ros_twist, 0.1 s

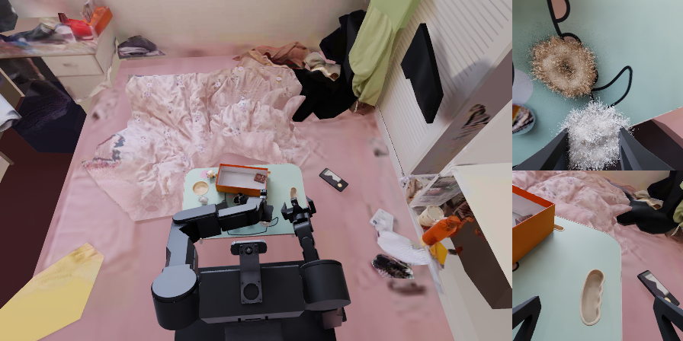R 442 -222 101, 94 1 -34, 12 -95 29, 99. L 384 -76 62, 4 -23 -97, -24 -95 22, 38. Camera -150 -9 1304, 54 -3 -84, -7 -100 -1

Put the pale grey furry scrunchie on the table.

right_twist: {linear: {x: 0.000, y: 0.000, z: 0.000}, angular: {x: 0.00, y: 0.00, z: 0.00}}
right_gripper: {position: 0.099}
left_twist: {linear: {x: -0.001, y: 0.000, z: -0.054}, angular: {x: 0.00, y: 0.00, z: 0.00}}
left_gripper: {position: 0.031}
